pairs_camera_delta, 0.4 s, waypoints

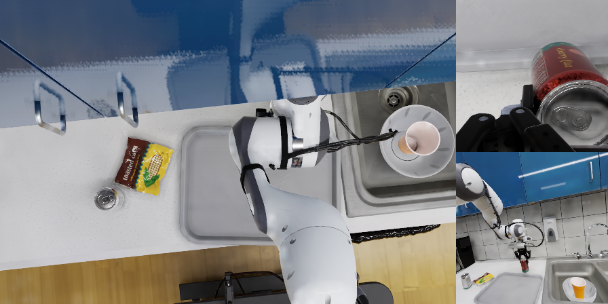R 133 -68 1266, 1 14 99, -100 -5 2, 58. Camera 1372, 0 -10 -99

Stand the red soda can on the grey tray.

position x=+47 y=+104 z=+7 rotation rx=+1.7 ry=+0.0 rz=-2.5 grip=-40
